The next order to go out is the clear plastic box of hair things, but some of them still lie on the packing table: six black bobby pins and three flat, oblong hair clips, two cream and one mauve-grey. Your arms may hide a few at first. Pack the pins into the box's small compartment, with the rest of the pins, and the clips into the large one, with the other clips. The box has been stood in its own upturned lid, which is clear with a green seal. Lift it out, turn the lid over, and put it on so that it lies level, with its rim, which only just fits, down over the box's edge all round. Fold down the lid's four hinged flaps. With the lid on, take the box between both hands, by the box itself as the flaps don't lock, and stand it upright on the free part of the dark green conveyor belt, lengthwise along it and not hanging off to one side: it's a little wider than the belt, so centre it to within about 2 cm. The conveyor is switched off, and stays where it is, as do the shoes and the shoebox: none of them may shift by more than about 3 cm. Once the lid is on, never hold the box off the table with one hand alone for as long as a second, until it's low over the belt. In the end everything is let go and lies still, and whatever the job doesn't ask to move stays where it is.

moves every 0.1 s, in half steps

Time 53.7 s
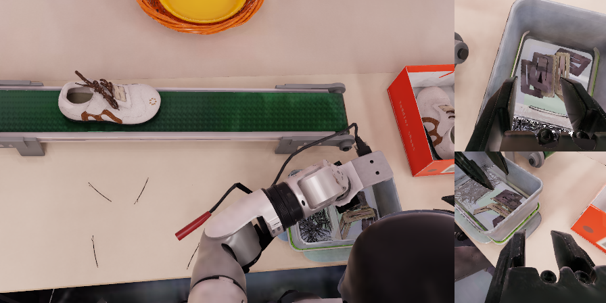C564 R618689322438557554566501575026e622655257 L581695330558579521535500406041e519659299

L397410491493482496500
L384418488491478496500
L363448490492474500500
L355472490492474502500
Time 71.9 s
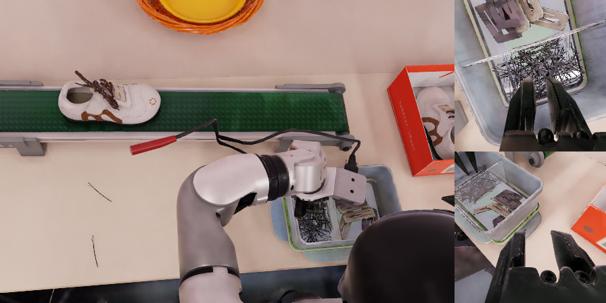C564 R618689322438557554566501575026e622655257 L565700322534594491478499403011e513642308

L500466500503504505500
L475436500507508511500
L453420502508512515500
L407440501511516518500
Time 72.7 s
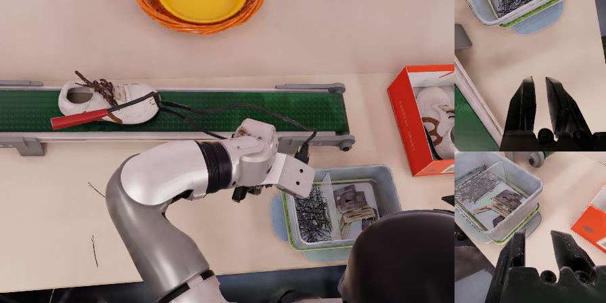C564 R618689322438557554566501575026e622655257 L532687324517599500466506406011e491627303

L356502504513524519500e418488436
L355510506511524520500e429496433
L355516508513524519500
L356530512514524521500
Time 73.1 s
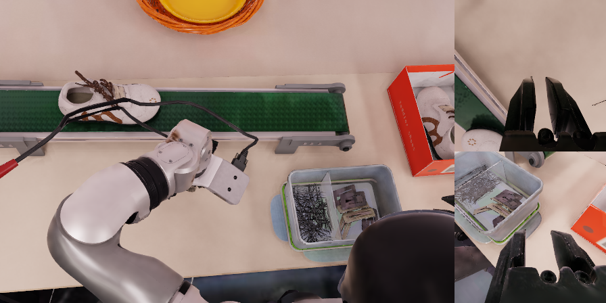C564 R618689322438557554566501575026e622655257 L506689325506600506455508411011e478625291

L354544510512522522500
L358552509511520520505
L356554510511518520505
L371548506511516518500
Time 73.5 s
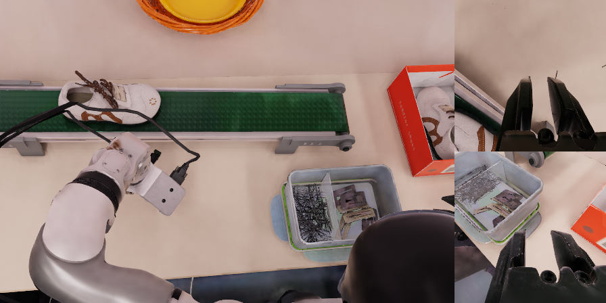C564 R618689322438557554566501575026e622655257 L481698327497599513444509418015e474627286

L386540504508514516500
L418528502505508513500
L440520501502504510500
L464510497501502506500
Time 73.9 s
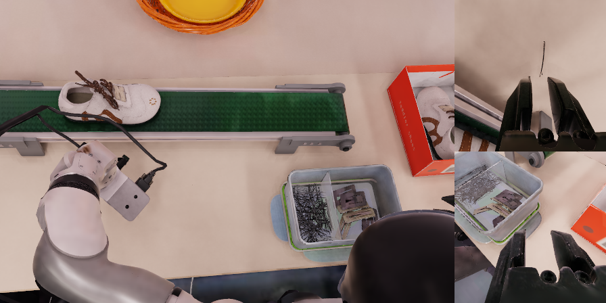C564 R618689322438557554566501575026e622655257 L469702329492598518439509421016e475630287

L480506495
L488504493
L487504491
L488502493
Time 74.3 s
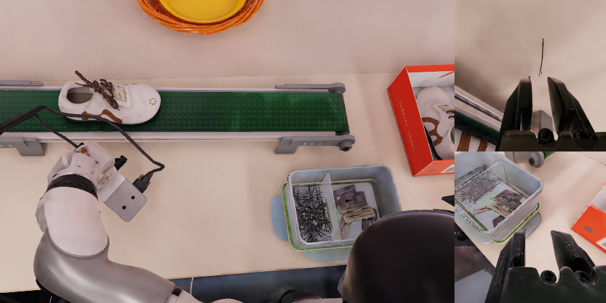C564 R618689322438557554566501575026e622655257 L468703329492598518438510422016e475631287

L488502493
L490502494
L493502496
L496500499
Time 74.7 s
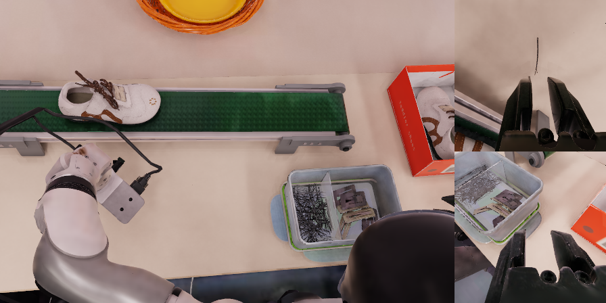C564 R618689322438557554566501575026e622655257 L467703328491598518438508422016e475631287

hold
hold
hold
hold
L502516501
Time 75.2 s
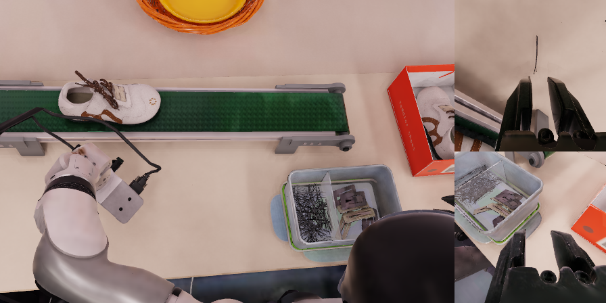C564 R618689322438557554566501575026e622655257 L467703328491598518439508421016e475631287

L503530503500502500500
L503538503
L500532506502504501500
L495526505
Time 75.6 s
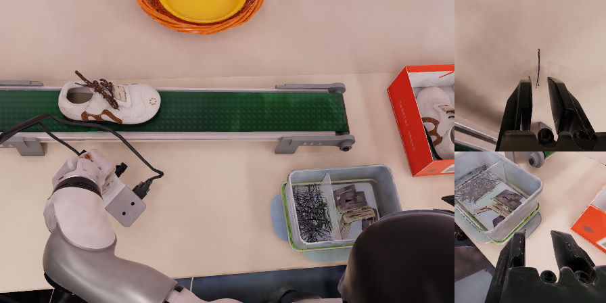C564 R618689322438557554566501575026e622655257 L468709328492598517437508423016e476634289

L495520505
L497514503
L498510500
L500510498
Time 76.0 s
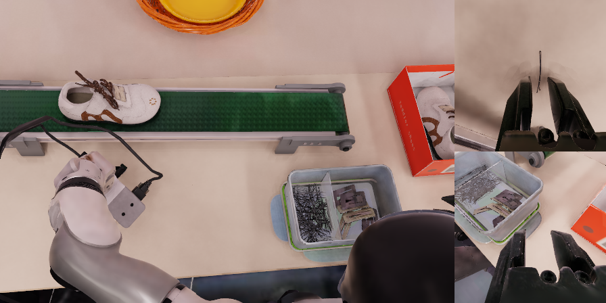C564 R618689322438557554566501575026e622655257 L468712329491598518437509423016e477637290

L501512496
L499508496498500500484
L499508496498500500484
L503506497
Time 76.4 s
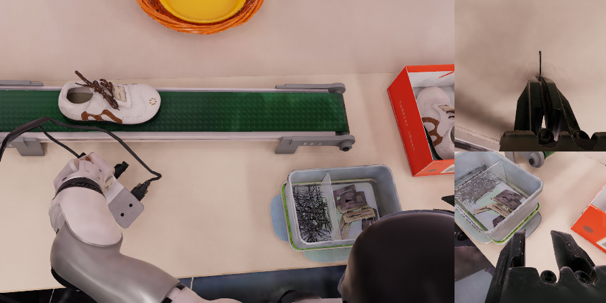C564 R618689322438557554566501575026e622655257 L467712329491598519437509423001e477637290

L505506497
L505506497
L505506497
L505506495
L505506495
L505506497
L505506495
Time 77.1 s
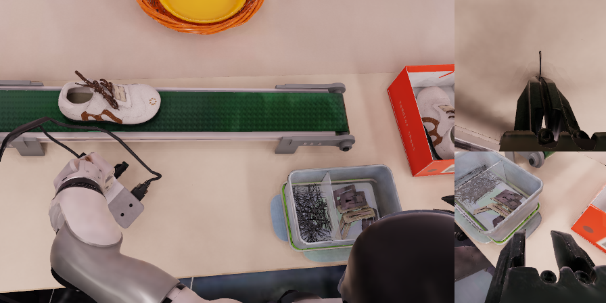C564 R618689322438557554566501575026e622655257 L467712329491598519437509423001e477637290

L507490496
L509474496
L546460494494496493499
L579456494491492490499
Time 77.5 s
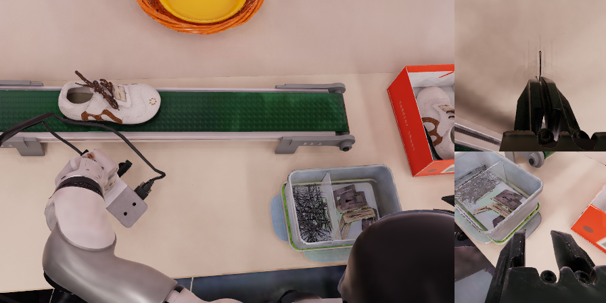C564 R618689322438557554566501575026e622655257 L471708328491598516437507422001e476633289

L624460493487490481499
L642464491484488479499
L650464489482486478499
L652462488482486478499
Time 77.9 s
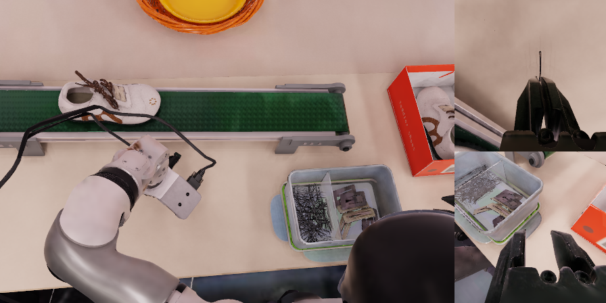C564 R618689322438557554566501575026e622655257 L494701326501600506443506418001e478631291

L652462488482486478499
L650460489482484480499e537516540
L646460490482484480499e544520542
L645456492484484479499
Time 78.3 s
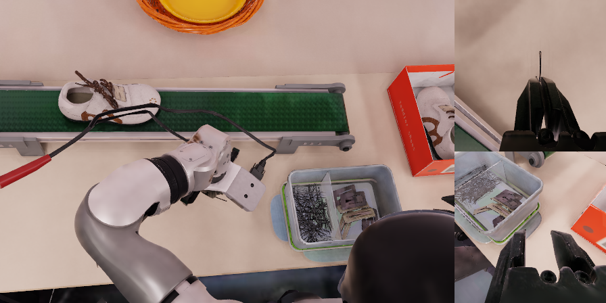C564 R618689322438557554566501575026e622655257 L521696324513599495450502413001e485633299

L622460494487486481499
L602464495490488484499
L570472499493490487499
L550476502496492491499
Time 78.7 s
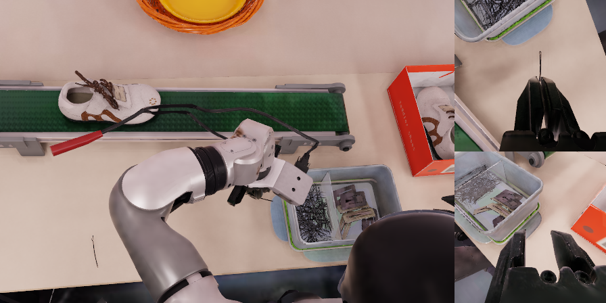C564 R618689322438557554566501575026e622655257 L537692323521597490455500411001e493634304

L528484503499496494499
L517486502
L509488502
L509488502
L509488504
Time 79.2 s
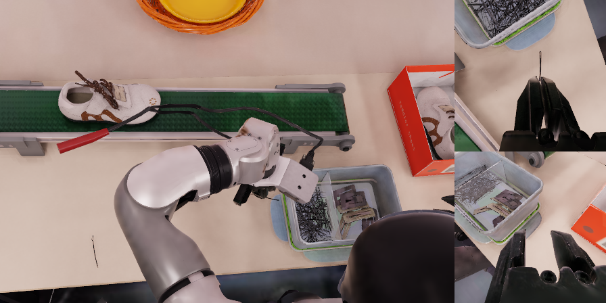C564 R618689322438557554566501575026e622655257 L539691323522597489457500410001e494635305

L507488504
L507492502
L504496501
hold
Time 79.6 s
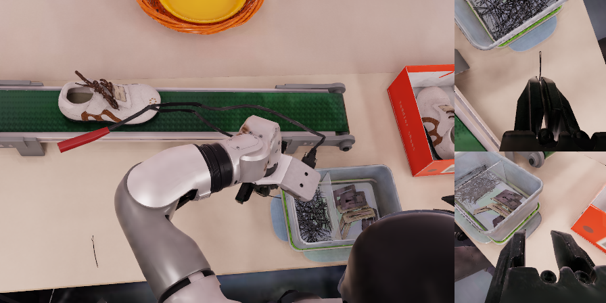C564 R618689322438557554566501575026e622655257 L540690323523597490456501410001e495634305

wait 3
L516490498500496500499
L532478496500494502499
L573468494499486504499
L603462492500480506499
